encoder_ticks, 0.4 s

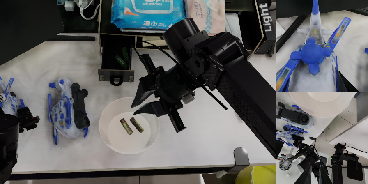R joints 28 97 96 -72 -36 96, 268 -41 231, -10 62 -78, -90 -39 -19, 10. L joints -17 74 22 15 -29 -23, 331 293 61, 79 26 -56, 34 -94 4, 71. Camera -5 -2 849, 45 -6 -89, -4 -100 5
2368,3151,3137,1224,1639,3145,10,1857,2891,2296,2222,1720,1791,71

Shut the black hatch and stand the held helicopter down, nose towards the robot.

2368,3151,3137,1224,1639,3145,10,1854,2893,2292,2226,1717,1789,88
